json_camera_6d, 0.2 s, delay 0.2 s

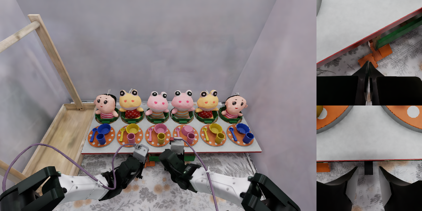R 73 278 785, -1 -13 99, 100 1 2, 37. L -78 291 785, 39 -19 90, 89 35 -31, 0. Camera 810, 3 -70 -71
{"right": {"position": [0.073, 0.278, 0.785], "rotation": [0.016, -0.991, -0.129, 1.000, 0.015, 0.015], "gripper": 0.037}, "left": {"position": [-0.078, 0.291, 0.785], "rotation": [0.256, -0.918, -0.304, 0.886, 0.348, -0.305], "gripper": 0.000}}

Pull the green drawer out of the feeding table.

{"right": {"position": [0.072, 0.282, 0.787], "rotation": [0.000, -0.992, -0.125, 0.999, -0.004, 0.034], "gripper": 0.036}, "left": {"position": [-0.084, 0.304, 0.794], "rotation": [0.256, -0.920, -0.298, 0.882, 0.348, -0.317], "gripper": 0.000}}
